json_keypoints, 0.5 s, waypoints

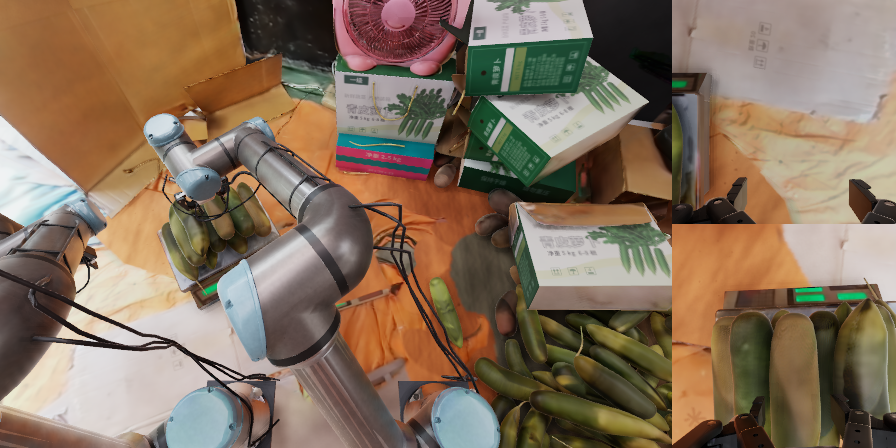R 532 352 256, 0 0 -100, -52 86 0, 61. L 325 661 260, 0 0 -100, -52 86 -1, 87. Camera 26 -18 1126, 45 2 -89, 0 -100 -2
{"right": {"points": [531.9, 351.3, 375.5, 552.8, 317.1, 255.4, 511.1, 386.2, 255.6]}, "left": {"points": [324.2, 662.0, 380.2, 297.0, 707.2, 259.9, 352.4, 615.7, 260.5]}}

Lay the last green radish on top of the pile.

{"right": {"points": [472.1, 176.3, 385.8, 494.2, 132.5, 265.7, 450.0, 220.6, 265.9]}, "left": {"points": [324.2, 661.8, 380.2, 296.8, 707.4, 260.0, 352.5, 615.5, 260.4]}}
